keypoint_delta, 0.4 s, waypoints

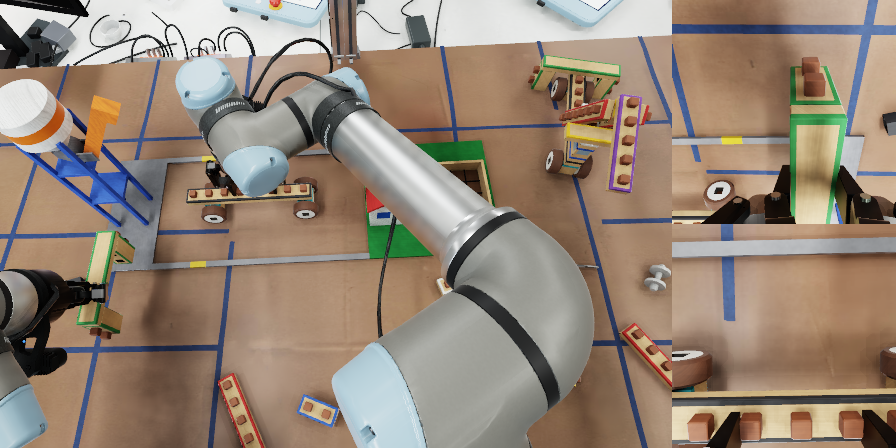R -202 759 417, 0 100 1, 100 0 3, 77. L -425 656 186, -4 94 34, -100 -3 -3, 31. Camera 828, -5 91 41, 100 5 0

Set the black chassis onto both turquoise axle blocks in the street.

R500508499540500501460500499 L500500500531501501469499499
